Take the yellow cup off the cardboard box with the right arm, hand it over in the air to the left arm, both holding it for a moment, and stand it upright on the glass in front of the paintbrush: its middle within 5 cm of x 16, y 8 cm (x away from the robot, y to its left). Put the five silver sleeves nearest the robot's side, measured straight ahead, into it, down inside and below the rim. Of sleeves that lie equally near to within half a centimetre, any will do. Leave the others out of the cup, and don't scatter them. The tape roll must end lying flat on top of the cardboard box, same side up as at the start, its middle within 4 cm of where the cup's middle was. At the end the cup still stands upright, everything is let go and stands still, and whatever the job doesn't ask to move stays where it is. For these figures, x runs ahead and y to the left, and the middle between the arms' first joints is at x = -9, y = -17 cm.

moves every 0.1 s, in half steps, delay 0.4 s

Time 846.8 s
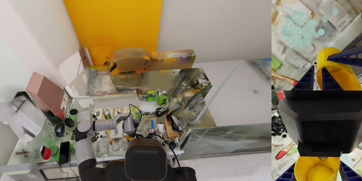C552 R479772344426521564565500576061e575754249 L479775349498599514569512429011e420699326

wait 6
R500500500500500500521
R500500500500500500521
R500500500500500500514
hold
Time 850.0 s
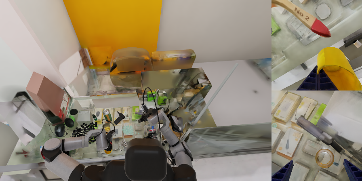C552 R512782394471580552587500549081e564738307 L432789327493599513585513448003e383695297

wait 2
R499502498499500498460 L497502499500498500518
R500500500499500498460 L497502499500498500518
R500498500500500500460 L500500500500500500513
R498498501502500499475
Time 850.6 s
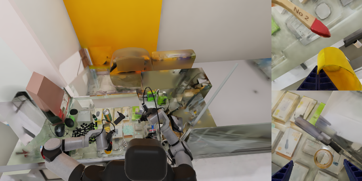C552 R512782395471581551587501548081e564737308 L432789327493599513585512448003e383695297

R500500500500500500487
hold
hold
hold
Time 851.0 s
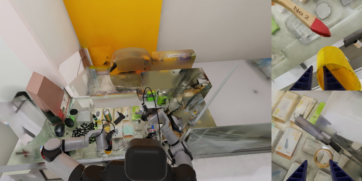C552 R512783394471581551587500548032e564737308 L432790327493599513585512449019e383695297

hold
hold
hold
R495526503 L501474497
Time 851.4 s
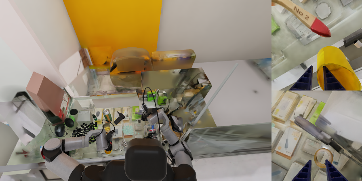C552 R512783394471581551588501548024e563738308 L432790327493599513585512449019e383695297

R489550506 L503448494
R493568499 L530446498498522496500
R498566496 L555460496494544492500
R501552497 L571482497492558488500
R501538497e509498500 L576498499492564488500
R502520499e513494504 L561528500493550490500
R504508498 L543550500494536492500e518552518
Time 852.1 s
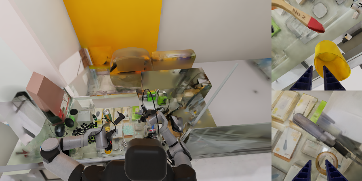C552 R510791396471581551587501549024e562739307 L436782326496599511579510440019e384692297

L519552497495518496500e510548506
L508542498
L502522499
L500508496
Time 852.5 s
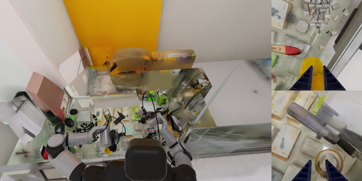C552 R510798395471581551587500549024e562739306 L449783325506600505549501413019e388695303

hold
hold
hold
hold
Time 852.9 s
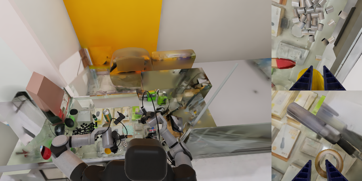C552 R510798395471581551587500549024e563739306 L451790325508600504545500411019e389701303

R500500500502500499476
R500500500502500499476
R502502499500500500489
R502502499500500500492
R502474504503500501492
R502444508503500501492e521482514
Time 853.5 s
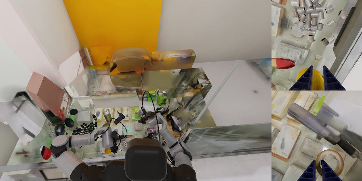C552 R510798395471581551587500549010e563739306 L450790325508600503545499411019e389701303

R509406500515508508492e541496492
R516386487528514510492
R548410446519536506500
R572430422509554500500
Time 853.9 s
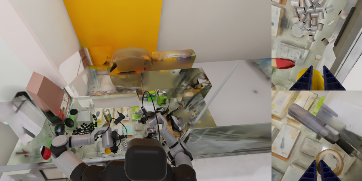C552 R511795395471581551588500548009e564739305 L450790325508600503545499411019e389701303

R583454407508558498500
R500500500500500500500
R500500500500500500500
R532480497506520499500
